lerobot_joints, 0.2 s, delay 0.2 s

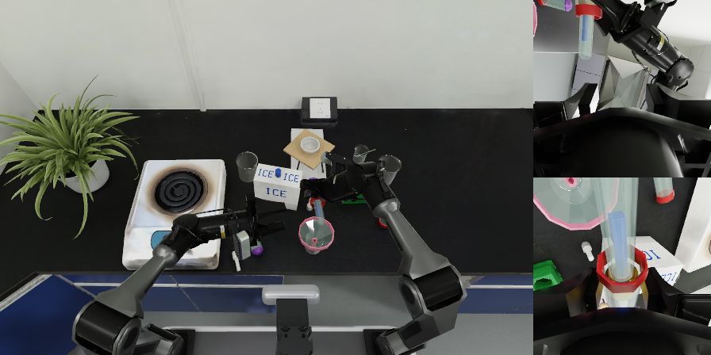R joints 19 95 -89 17 66 22, 357 -110 225, 30 37 -88, 4 92 40, 38. L joints -22 80 -50 78 -59 12, 248 -3 308, 19 -98 -6, 26 -1 97, 52. Camera -117 17 998, 57 1 -82, 0 -100 -2
{"right_j1.pos": 19.4, "right_j2.pos": 95.2, "right_j3.pos": -89.0, "right_j4.pos": 16.9, "right_j5.pos": 65.7, "right_j6.pos": 21.7, "right_grip.pos": 44, "left_j1.pos": -22.1, "left_j2.pos": 80.1, "left_j3.pos": -49.9, "left_j4.pos": 78.1, "left_j5.pos": -58.9, "left_j6.pos": 12.2, "left_grip.pos": 60}

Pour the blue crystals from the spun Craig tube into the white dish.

{"right_j1.pos": 22.4, "right_j2.pos": 88.3, "right_j3.pos": -85.1, "right_j4.pos": 31.1, "right_j5.pos": 56.9, "right_j6.pos": 35.3, "right_grip.pos": 0, "left_j1.pos": -22.1, "left_j2.pos": 80.1, "left_j3.pos": -49.9, "left_j4.pos": 78.1, "left_j5.pos": -58.9, "left_j6.pos": 12.2, "left_grip.pos": 62}
